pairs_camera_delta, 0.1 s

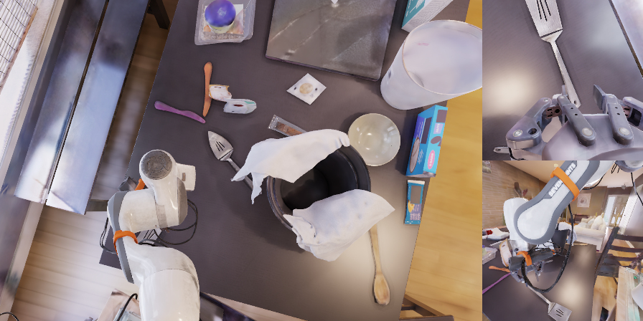R -226 79 1326, -11 21 97, -70 -71 8, 46. Camera 1431, 0 -11 -99

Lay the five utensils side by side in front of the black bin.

position x=+6 y=-72 z=+22 rotation rx=-5.0 ry=-6.5 rz=+18.3 grip=+1
